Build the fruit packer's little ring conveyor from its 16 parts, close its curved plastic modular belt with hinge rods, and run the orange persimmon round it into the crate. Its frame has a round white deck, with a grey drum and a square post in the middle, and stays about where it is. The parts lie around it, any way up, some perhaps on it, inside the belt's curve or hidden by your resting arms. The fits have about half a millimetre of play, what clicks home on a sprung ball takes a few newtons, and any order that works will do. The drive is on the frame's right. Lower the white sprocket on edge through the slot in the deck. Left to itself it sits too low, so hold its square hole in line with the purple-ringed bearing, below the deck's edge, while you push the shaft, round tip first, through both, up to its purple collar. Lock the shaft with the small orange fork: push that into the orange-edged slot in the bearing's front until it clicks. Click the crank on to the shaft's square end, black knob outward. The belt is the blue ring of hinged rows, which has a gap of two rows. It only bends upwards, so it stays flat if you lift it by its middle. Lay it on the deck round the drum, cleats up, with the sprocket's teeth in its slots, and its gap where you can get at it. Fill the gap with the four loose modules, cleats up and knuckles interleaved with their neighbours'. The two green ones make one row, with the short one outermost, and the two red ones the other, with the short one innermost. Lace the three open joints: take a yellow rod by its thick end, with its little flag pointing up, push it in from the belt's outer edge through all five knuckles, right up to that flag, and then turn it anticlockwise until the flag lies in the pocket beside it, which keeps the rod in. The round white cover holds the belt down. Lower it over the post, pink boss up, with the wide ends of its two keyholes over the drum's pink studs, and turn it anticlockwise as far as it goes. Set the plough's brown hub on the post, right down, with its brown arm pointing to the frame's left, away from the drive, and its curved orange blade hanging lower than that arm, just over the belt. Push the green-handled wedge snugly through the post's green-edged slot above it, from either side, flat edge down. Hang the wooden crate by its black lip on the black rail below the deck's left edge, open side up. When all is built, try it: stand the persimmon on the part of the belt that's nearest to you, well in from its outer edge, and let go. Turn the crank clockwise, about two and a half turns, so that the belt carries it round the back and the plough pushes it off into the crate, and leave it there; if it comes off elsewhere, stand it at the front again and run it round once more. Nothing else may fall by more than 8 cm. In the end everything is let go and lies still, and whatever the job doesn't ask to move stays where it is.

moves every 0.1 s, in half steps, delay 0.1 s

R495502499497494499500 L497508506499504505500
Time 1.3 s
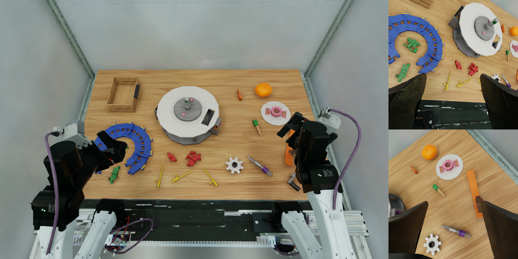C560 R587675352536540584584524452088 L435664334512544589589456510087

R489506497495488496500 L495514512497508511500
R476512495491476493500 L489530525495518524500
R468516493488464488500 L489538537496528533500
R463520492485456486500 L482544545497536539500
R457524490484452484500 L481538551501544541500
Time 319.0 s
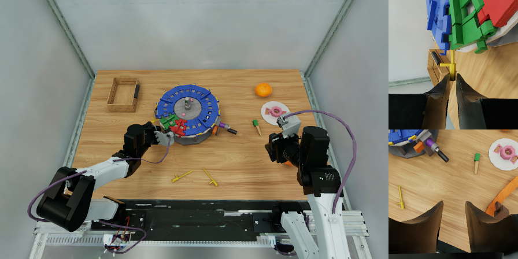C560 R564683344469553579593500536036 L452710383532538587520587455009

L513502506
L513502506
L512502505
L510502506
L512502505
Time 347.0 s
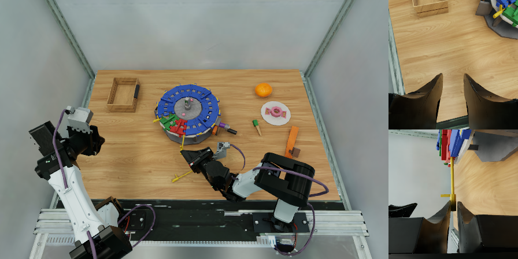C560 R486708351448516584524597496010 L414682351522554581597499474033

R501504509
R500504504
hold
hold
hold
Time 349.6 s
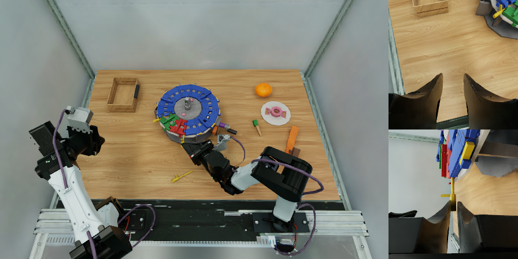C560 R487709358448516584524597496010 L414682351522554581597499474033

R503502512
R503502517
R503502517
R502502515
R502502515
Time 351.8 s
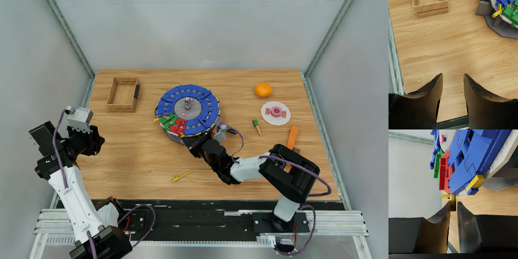C560 R486709365451528582542591494010 L414682351522554581597499474033

R507500500497504460491
R509500499497504460492
R512500500497504460492
R512500500497504460492
R512500500499504459492
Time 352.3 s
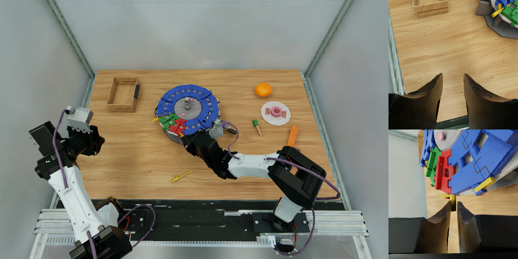C560 R486709365458540581559580491009 L414682351522554581597499474033

R512498500499504459492
R512498500499504459492
R512498500499504459492
R514500504502506460492
R514500504502506464492
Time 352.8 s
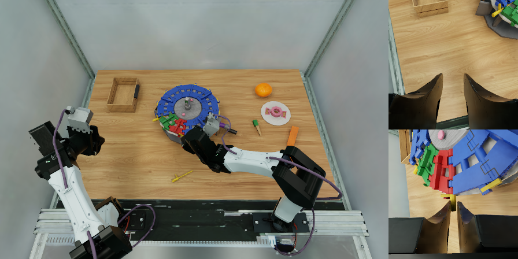C560 R486708365467551579575565489009 L414682351522554581597499474033

R514500504504506467492
R514498504504506472492
R512498505505506476492
R512498505506506483492
R512498505506506487492
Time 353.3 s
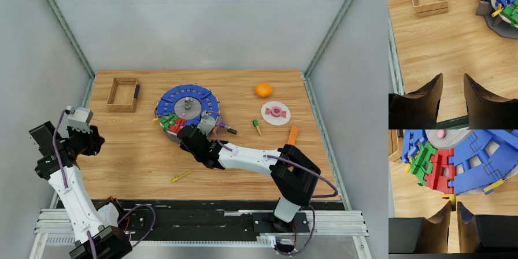C560 R486708365474556579583555489009 L414682351522554581597499474033

R512498505506506490492
R512498505507506491492
R512498505507506491492
R512498505507506491492
R512498505507506491492
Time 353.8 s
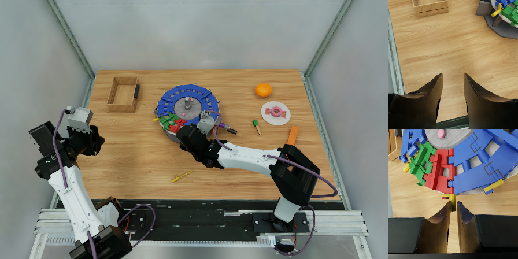C560 R486708365474556579583554489009 L414682351522554581597499474033

R512498505507506491492
R512498505507506491492
R512498505507506491492
R512498505508506493492
R512498505506506494492
R510498506504506495492
R509498507503506498492
R509498507503506498492
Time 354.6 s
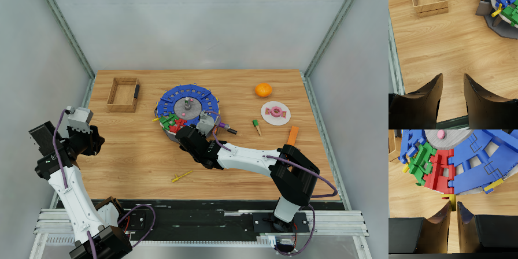C560 R487708365476556580584552489009 L414682351522554581597499474033

R509498507503506498492
R509498507
R507498505
R507498505
R507498505
R509498507
R509498507
R507498505
R507498505
R507498505
R507500505501504495492
R506498506501504490492
R506498506499504482492
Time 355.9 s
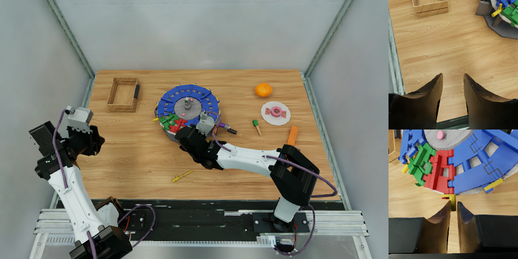C560 R487708365478556580585551489009 L414682351522554581597499474033

R506498506499504478492
R505498504499502470492
R505498504500502468492
R505498504498502464492
R505498504498502464492
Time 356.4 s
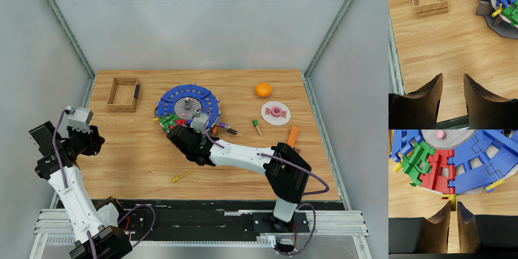C560 R487708365488560579593534488009 L414682351522554581597499474033

R505498504498502464492
R506498506498502464492
R505498504498502464492
R505498504498502464492
R505498504499502470492
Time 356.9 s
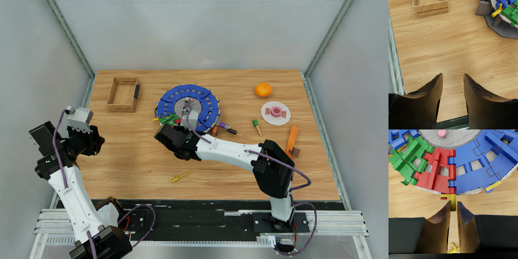C560 R486708365503563577599511487009 L414682351522554581597499474033

R505498504501502474492
R506498506501502481492
R506498506503502485492
R506498506503502489492
R506498506503504494492
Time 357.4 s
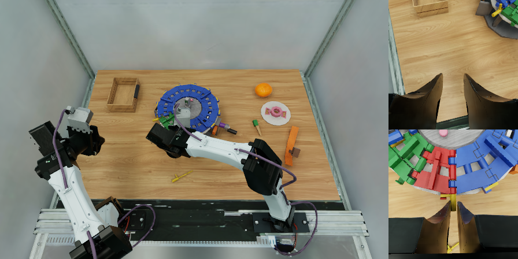C560 R486708365510564576599499488009 L414682351522554581597499474033

R506498506504504495492
R506500506502504496492
R506500506
R506500506
R506500506
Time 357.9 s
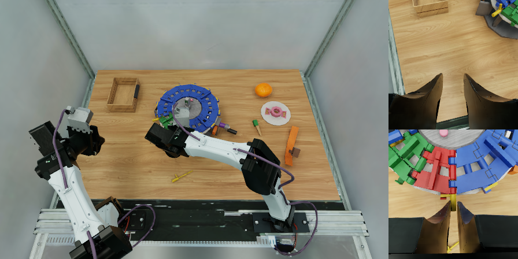C560 R486708365511564576599497488009 L414682351522554581597499474033

R505500504
R505500504
R505500504
R505500504
R505500504
